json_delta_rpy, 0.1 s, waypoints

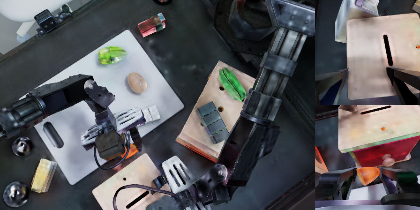R 114 -10 58, 71 -4 -70, -18 -98 -12, 40. L 249 -11 123, -3 -61 -79, -100 9 -4, 57. Camera 164 30 794, -15 11 -98, 57 82 1

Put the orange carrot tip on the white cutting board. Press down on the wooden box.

{"right": {"position": {"x": -4.9, "y": 6.1, "z": 13.9}, "rotation": {"roll": 1.9, "pitch": 0.2, "yaw": 0.7}, "grip": 0.41}, "left": {"position": {"x": -3.1, "y": 4.4, "z": -14.1}, "rotation": {"roll": 1.7, "pitch": 0.6, "yaw": -0.7}, "grip": 0.92}}
